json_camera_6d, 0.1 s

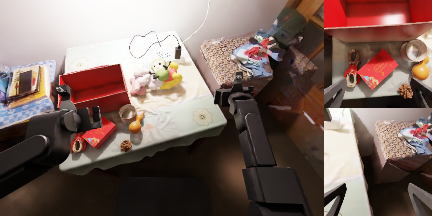R 295 -77 640, 10 -46 88, 99 -6 -14, 99. L -268 41 496, -11 1 99, 98 -19 11, 99. Base. Camera 621, 1 -50 -86
{"right": {"position": [0.295, -0.077, 0.640], "rotation": [-0.116, -0.886, -0.448, 0.988, -0.059, -0.139], "gripper": 0.099}, "left": {"position": [-0.268, 0.041, 0.496], "rotation": [-0.189, -0.982, -0.008, 0.976, -0.188, 0.109], "gripper": 0.099}, "base": [0.000, 0.000, 0.000]}

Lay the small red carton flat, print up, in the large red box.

{"right": {"position": [0.296, -0.077, 0.640], "rotation": [-0.116, -0.886, -0.448, 0.988, -0.059, -0.139], "gripper": 0.099}, "left": {"position": [-0.268, 0.041, 0.496], "rotation": [-0.190, -0.982, -0.009, 0.976, -0.189, 0.110], "gripper": 0.099}, "base": [0.004, -0.001, -0.003]}
